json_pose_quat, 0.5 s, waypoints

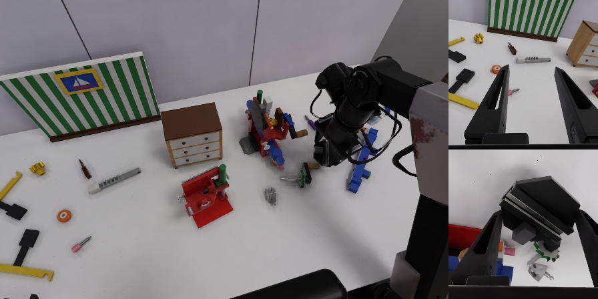R 347 -311 60, 5 -1 -100, -97 -25 -5, 66. L 164 311 178, 99 -14 -6, -12 -96 23, 41. Camera 58 25 663, 51 -13 -85, -26 -97 0
{"right": {"position": [0.347, -0.311, 0.060], "rotation": [0.012, -0.790, 0.612, -0.022], "gripper": 0.066}, "left": {"position": [0.164, 0.311, 0.178], "rotation": [0.128, 0.726, 0.035, 0.675], "gripper": 0.041}}

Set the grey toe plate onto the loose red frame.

{"right": {"position": [0.307, -0.170, 0.162], "rotation": [0.149, -0.848, 0.498, -0.104], "gripper": 0.025}, "left": {"position": [0.246, 0.173, 0.250], "rotation": [0.356, 0.708, 0.056, 0.607]}}
